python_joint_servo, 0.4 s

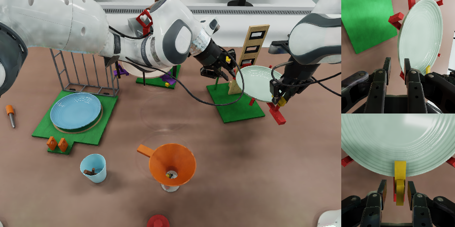R joints -17 -31 37 -152 23 126 -7, 361 -385 215, 0 1 -100, 21 -98 -1, 30. L joints -46 45 -16 -75 -29 155 -29, 464 -231 231, 5 -69 -72, -3 -72 69, 20. Camera -134 6 728, 65 -4 -76, -2 -100 3
right.servo_j([-0.299, -0.542, 0.650, -2.655, 0.403, 2.196, -0.128])
right.gripper.move(0.030)
left.servo_j([-0.797, 0.783, -0.284, -1.312, -0.507, 2.713, -0.504])
left.gripper.move(0.020)

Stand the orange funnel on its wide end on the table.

right.servo_j([-0.280, -0.542, 0.636, -2.655, 0.378, 2.196, -0.124])
